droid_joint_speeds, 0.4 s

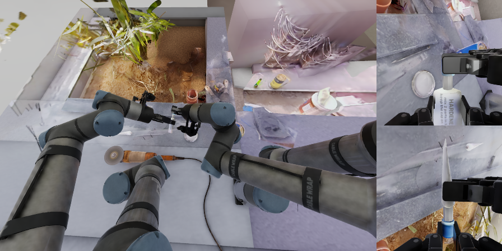R joints -25 -88 -138 4 86 -114, 360 101 218, 38 64 -66, -9 74 67, 17. L joints -61 -63 -138 -95 48 60, 310 119 198, 5 -73 -68, -39 -64 66, 39. Camera 53 6 764, 39 4 -92, 5 -100 -2

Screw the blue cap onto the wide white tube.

[0.03, 0.01, -0.02, 0.01, -0.02, 0.02, 1.00, 0.00, 0.00, 0.00, 0.00, 0.00, 0.00, 1.00]
